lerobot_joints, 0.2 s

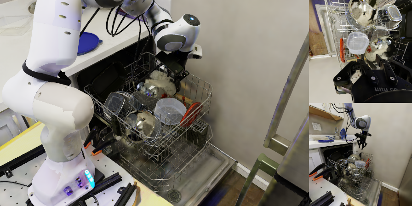R joints 16 32 -18 -113 44 142 -27, 620 23 -71, 9 26 -96, 9 96 27, 41. Camera -229 -538 711, 57 45 -68, 62 -79 -1
{"j1.pos": 16.3, "j2.pos": 32.3, "j3.pos": -18.3, "j4.pos": -112.9, "j5.pos": 43.5, "j6.pos": 141.9, "j7.pos": -27.5, "grip.pos": 47}

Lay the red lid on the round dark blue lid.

{"j1.pos": 15.1, "j2.pos": 37.5, "j3.pos": -20.4, "j4.pos": -107.2, "j5.pos": 39.7, "j6.pos": 139.2, "j7.pos": -25.1, "grip.pos": 46}
